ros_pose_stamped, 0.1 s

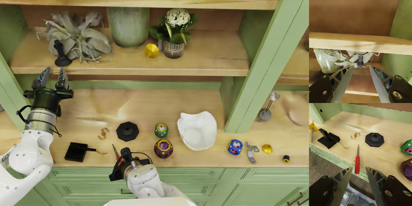R 412 81 59, 60 28 -75, 42 -91 -1, 37. L 588 294 384, 98 -5 21, 6 100 -6, 40. Camera 2 2 909, 65 -4 -76, -3 -100 2
right_pose: {position: {x: 0.4124, y: 0.0814, z: 0.0587}, orientation: {x: -0.914, y: -0.197, z: -0.346, w: 0.079}}
right_gripper: {position: 0.0368}
left_pose: {position: {x: 0.5883, y: 0.2936, z: 0.3837}, orientation: {x: -0.006, y: 0.628, z: -0.044, w: 0.777}}
left_gripper: {position: 0.0395}

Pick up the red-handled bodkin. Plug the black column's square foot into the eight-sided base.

right_pose: {position: {x: 0.4156, y: 0.0881, z: 0.0572}, orientation: {x: -0.916, y: -0.194, z: -0.342, w: 0.075}}
right_gripper: {position: 0.0356}
left_pose: {position: {x: 0.5966, y: 0.2906, z: 0.3895}, orientation: {x: 0.002, y: 0.621, z: -0.034, w: 0.783}}
left_gripper: {position: 0.0388}
